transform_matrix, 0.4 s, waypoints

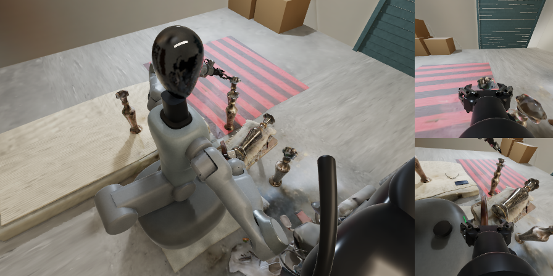R 261 -50 368, 36 56 -74, 90 -41 13, 96. L 714 570 439, 86 -3 -50, -3 -100 0, 96. Camera -247 -588 1479, 35 53 -78, 84 -55 0
right matrix: 0.228 0.903 0.363 0.261 0.720 -0.408 0.562 -0.050 0.656 0.133 -0.743 0.368; gripper: 0.096
left matrix: 0.503 -0.034 0.863 0.714 -0.017 -0.999 -0.030 0.570 0.864 0.000 -0.504 0.439; gripper: 0.096

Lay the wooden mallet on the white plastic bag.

right matrix: 0.194 0.895 0.403 0.264 0.727 -0.407 0.554 -0.035 0.659 0.186 -0.729 0.355; gripper: 0.060
left matrix: 0.503 -0.035 0.864 0.714 -0.017 -0.999 -0.031 0.570 0.864 0.001 -0.503 0.439
